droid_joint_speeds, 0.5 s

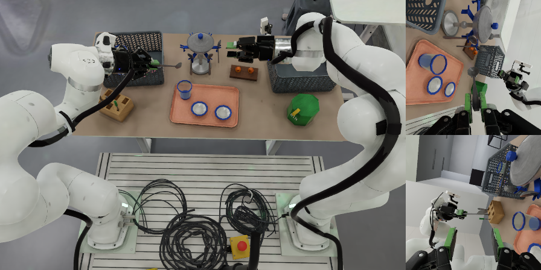R joints 3 2 9 -129 97 108 -50, 527 -72 263, 12 99 -10, 19 -13 -97, 50. L joints -20 -32 9 -150 -68 139 1, 456 204 258, 38 -77 -51, 37 -38 85, 12. Camera -226 25 1047, 45 0 -89, 1 -100 1

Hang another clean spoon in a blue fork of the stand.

[0.14, -0.16, 0.13, -0.23, 0.57, 0.19, 0.14, 0.39, -0.31, 0.29, 0.30, 0.07, -0.86, -0.41, 1.07, 1.00]
